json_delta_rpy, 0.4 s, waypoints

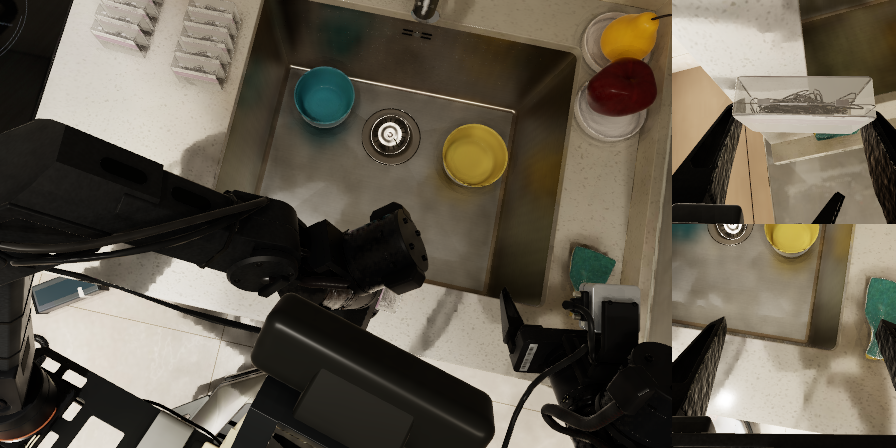R 348 -179 353, 65 28 -71, 40 -92 0, 89. L 287 -10 307, 21 -40 -89, 98 8 20, 68. Camera 241 33 903, 14 7 -99, 45 -89 0

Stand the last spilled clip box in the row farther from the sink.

{"right": {"position": {"x": 0.3, "y": 0.1, "z": 0.1}, "rotation": {"roll": 0.1, "pitch": 0.0, "yaw": 0.0}}, "left": {"position": {"x": 25.7, "y": 149.7, "z": -0.1}, "rotation": {"roll": 20.5, "pitch": -8.7, "yaw": -18.4}, "grip": 0.58}}
